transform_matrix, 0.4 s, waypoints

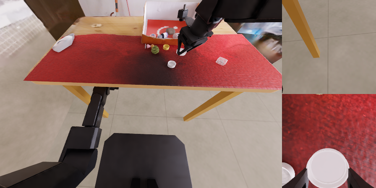R 584 -148 44, 20 11 -97, 50 -87 0, 40. L 618 257 -210, 87 6 -50, -2 -99 -15, 99. Base. Camera 219 23 286, 50 2 -86, 4 -100 0
right matrix: 0.844 0.497 0.201 0.584 0.485 -0.868 0.110 -0.148 0.229 0.005 -0.973 0.044; gripper: 0.040
left matrix: 0.500 -0.017 0.866 0.618 -0.136 -0.989 0.060 0.257 0.855 -0.147 -0.496 -0.210; gripper: 0.099
base: 0.000 0.000 0.000

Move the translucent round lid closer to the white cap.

right matrix: 0.844 0.498 0.197 0.583 0.486 -0.867 0.110 -0.149 0.225 0.003 -0.974 0.028; gripper: 0.029
